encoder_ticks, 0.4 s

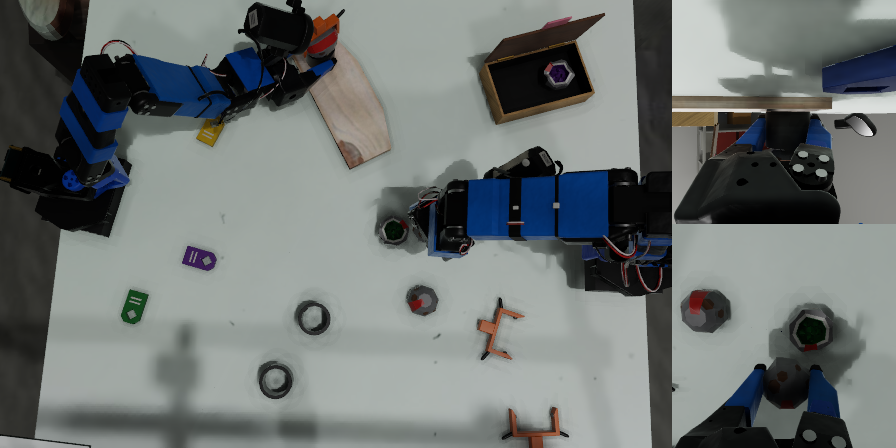R joints 2 20 10 60 -52, -3 -98 54, -1 -1 -100, 79 61 -1, 35. L joints -46 38 22 -35 93, 215 63 27, 57 -70 -44, 78 63 0, 37. Camera -118 1 722, 16 2 -99, 12 -99 0
2066,2274,2163,2736,1455,35,1521,2486,2297,1654,3103,37

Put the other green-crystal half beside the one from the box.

2066,2275,2161,2739,1457,0,1520,2505,2275,1637,3104,27
